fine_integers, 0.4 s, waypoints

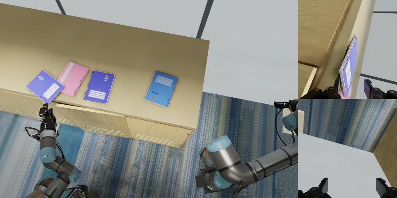R 370 -861 405, 48 0 -88, 3 100 2, 88. L 503 480 459, 94 12 -31, 29 16 94, 49. Camera 6 -21 1753, 34 -5 -94, -14 -99 0
36960,-86086,40510,508,26396,144,8755,50307,48009,45862,12449,16111,10477,4857

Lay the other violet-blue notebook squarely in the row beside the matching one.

36959,-86085,40513,508,26396,143,8760,51562,48502,42675,10731,13970,14037,4794
